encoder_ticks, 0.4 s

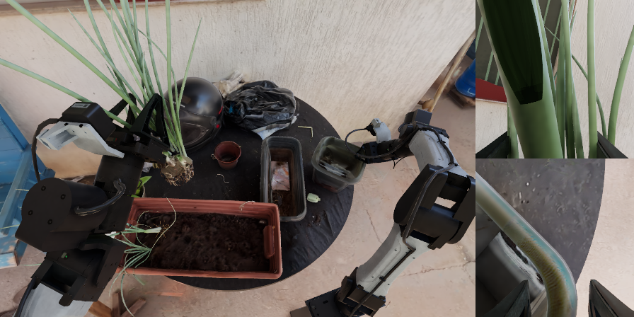R joints -44 114 94 -52 -25 -34, 374 -568 124, 50 11 -86, -6 -99 -16, 41. L joints -39 80 83 19 -9 -11, 360 53 541, 81 -46 36, -55 -80 24, 50. Camera 37 -3 800, 55 -17 -82, -30 -95 0
1549,3343,3117,1460,1760,1666,41,1605,2962,2991,2263,1945,1919,50

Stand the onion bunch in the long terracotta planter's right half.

1579,3262,3121,1469,1789,1701,30,1605,2962,2991,2263,1945,1919,47
